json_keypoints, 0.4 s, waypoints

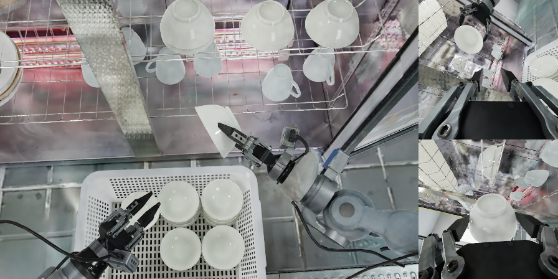R 427 -17 482, 65 76 7, 26 -13 -96, 98. L 320 135 379, 66 -75 -3, -36 -28 -89, 39. Camera 112 37 1193, 38 -4 -92, -11 -99 0
{"right": {"points": [348.8, -107.9, 473.3, 411.6, -9.6, 538.6, 441.7, -24.4, 425.8]}, "left": {"points": [240.3, 225.2, 382.9, 309.0, 127.1, 352.7, 330.3, 143.4, 404.8]}}

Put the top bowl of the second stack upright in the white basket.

{"right": {"points": [335.0, -79.0, 415.7, 401.3, 3.9, 483.7, 416.2, 17.3, 408.9]}, "left": {"points": [252.1, 210.6, 380.9, 314.5, 108.3, 351.4, 331.3, 119.2, 405.8]}}
